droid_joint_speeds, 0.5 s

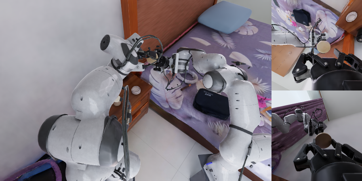R joints 5 53 9 -81 103 52 4, 552 56 395, -45 62 65, 76 -12 64, 73. L joints -23 -24 7 -136 -50 144 38, 521 86 429, 44 -63 -64, 47 77 -44, 89. Camera -208 215 1053, 62 -5 -79, -7 -100 0

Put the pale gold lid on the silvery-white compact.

[0.00, 0.00, 0.00, 0.00, 0.00, 0.00, 0.00, 0.63, -0.05, 0.09, 0.00, 0.03, -0.06, 0.07, 0.05, 0.00]
